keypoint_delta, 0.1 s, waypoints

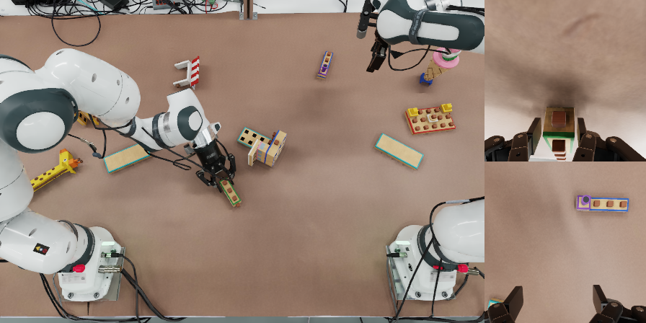R 417 835 666, 0 100 0, 30 0 95, 82. L -71 1018 295, 36 71 -60, 85 0 52, 46. Camera 1038, -1 94 35, 100 1 0

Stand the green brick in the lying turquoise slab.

R501500499499500505497500496 L500499503462499475540499523
